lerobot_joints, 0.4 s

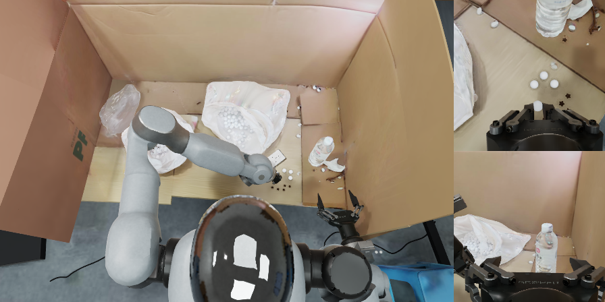R joints -149 68 60 135 33 15 -12, 256 -322 244, 95 15 -28, 15 -99 0, 102. L joints -13 -81 89 -98 -119 22 -41, 370 -162 65, 25 -35 -90, -80 -60 1, 14. Camera -22 17 1274, 37 2 -93, 4 -100 0
{"right_j1.pos": -149.3, "right_j2.pos": 68.1, "right_j3.pos": 59.7, "right_j4.pos": 134.9, "right_j5.pos": 32.8, "right_j6.pos": 14.8, "right_j7.pos": -12.5, "right_grip.pos": 100, "left_j1.pos": -12.6, "left_j2.pos": -80.9, "left_j3.pos": 88.8, "left_j4.pos": -98.1, "left_j5.pos": -118.6, "left_j6.pos": 22.3, "left_j7.pos": -41.4, "left_grip.pos": 14}

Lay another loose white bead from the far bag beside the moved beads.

{"right_j1.pos": -149.3, "right_j2.pos": 68.1, "right_j3.pos": 59.7, "right_j4.pos": 134.9, "right_j5.pos": 32.8, "right_j6.pos": 14.8, "right_j7.pos": -12.5, "right_grip.pos": 100, "left_j1.pos": -4.2, "left_j2.pos": -86.3, "left_j3.pos": 86.4, "left_j4.pos": -88.1, "left_j5.pos": -115.2, "left_j6.pos": 23.8, "left_j7.pos": -42.4, "left_grip.pos": 0}
